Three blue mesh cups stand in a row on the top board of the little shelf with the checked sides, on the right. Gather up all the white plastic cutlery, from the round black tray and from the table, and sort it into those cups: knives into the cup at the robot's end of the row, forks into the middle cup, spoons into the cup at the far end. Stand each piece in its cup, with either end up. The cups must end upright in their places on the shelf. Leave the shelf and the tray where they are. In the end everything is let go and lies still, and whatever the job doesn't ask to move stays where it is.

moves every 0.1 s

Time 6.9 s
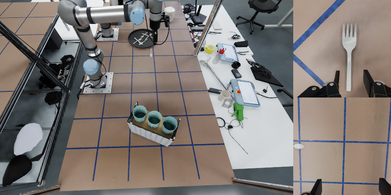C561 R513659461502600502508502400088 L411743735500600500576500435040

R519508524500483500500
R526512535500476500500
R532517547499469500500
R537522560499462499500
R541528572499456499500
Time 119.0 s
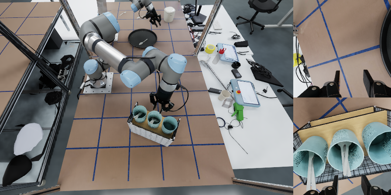C561 R514664318482595474582500443040 L533708593552583479421556525040

L495529643491453515500
L493523611493463511500
L479529644490451514500
L481523611492462510500
L463529641489450513500
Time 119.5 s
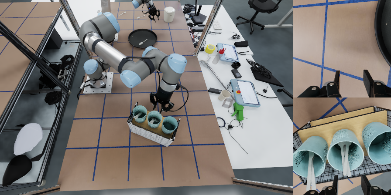C561 R514664318482595474582500443040 L529716630547588493413545482040

L469522608492462510500
L448528636489450512500
L457522604492461509500
L435527628489449511500
L447521597492461508500
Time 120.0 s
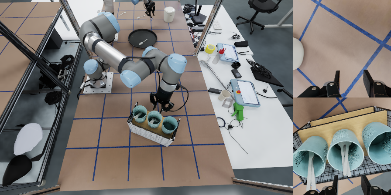C561 R514664318482595474582500443040 L516723666537593504428532439040

L423526617490450510500
L438520588492462507500
L414524605490451509500
L432519578492462507500
L408523591490452508500
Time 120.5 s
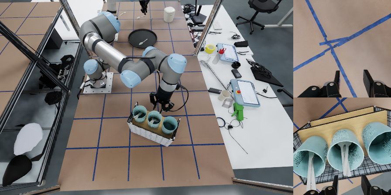C561 R514664318482595474582500443040 L494730695526596509462519410040

L427517568492463506500
L404521578491454507500
L385523580490447508500
L404519564492456506500
L390520562490452507500
